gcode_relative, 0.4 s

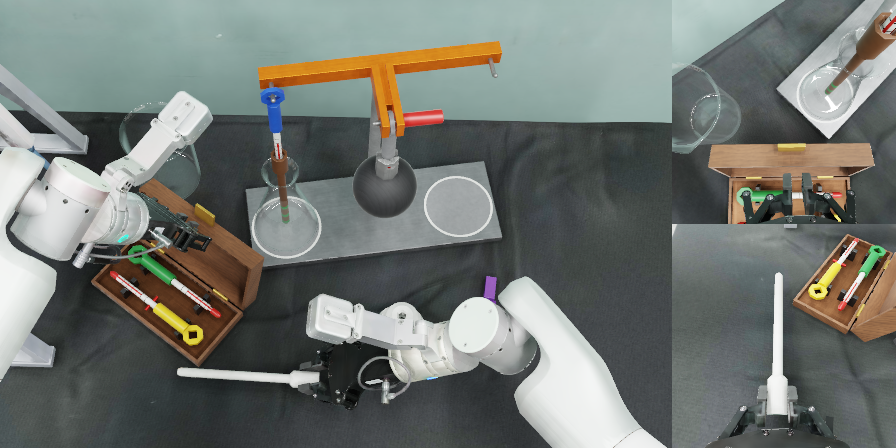R 436 67 53, -2 76 -65, 100 1 -2, 19. L 590 233 135, 40 -27 -88, -55 -83 0, 10. Camera 106 15 1126, 45 3 -89, 7 -100 0

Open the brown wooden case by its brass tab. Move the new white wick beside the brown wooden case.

T1 G91 G1 X-0.8 Y13.5 Z-29.9 A-1.4 B-1.1 C3.5 S9.1
T2 G91 G1 X-0.2 Y0.5 Z-0.3 A0.1 B0.0 C-0.1 S10.1
